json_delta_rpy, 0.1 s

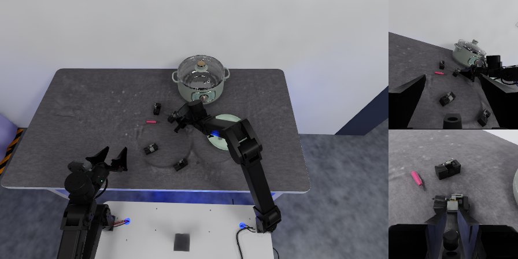R 487 53 33, 49 67 -56, 81 -58 0, 17. L 221 252 206, 94 -30 -13, -23 -89 39, 88. Camera -122 -44 926, 52 1 -86, 1 -100 -1

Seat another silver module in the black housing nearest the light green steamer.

{"right": {"position": {"x": 0.3, "y": 0.3, "z": 0.0}, "grip": 0.03}}
